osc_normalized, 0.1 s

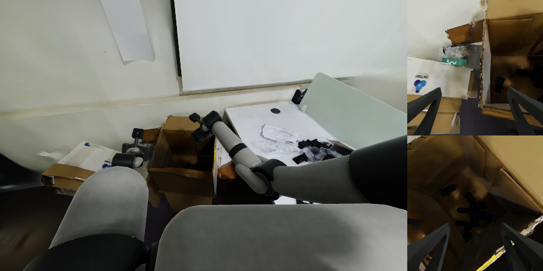R 608 95 140, 37 35 -86, 69 -72 0, 72. L 519 379 149, 75 12 -65, 0 -98 -19, 89. Base. Camera 60 65 702, 71 1 -71, 0 -100 -2

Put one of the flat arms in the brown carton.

[0.006, 0.017, 0.004, 0.008, 0.002, -0.022, -0.62, 0.000, 0.000, 0.000, 0.000, 0.000, 0.000, -0.98, 0.000, 0.000, 0.000]
